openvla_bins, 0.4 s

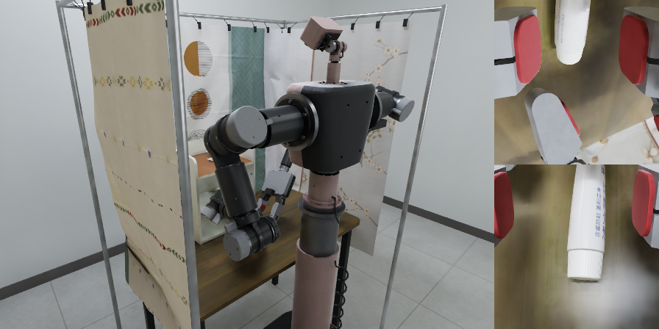R 68 273 1416, -39 89 -23, -62 -7 78, 76. L 41 284 1379, 25 48 84, -55 -64 53, 49. Camera 805, 0 -94 -34

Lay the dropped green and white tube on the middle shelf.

129 129 131 147 131 147 255 119 126 115 119 126 124 255
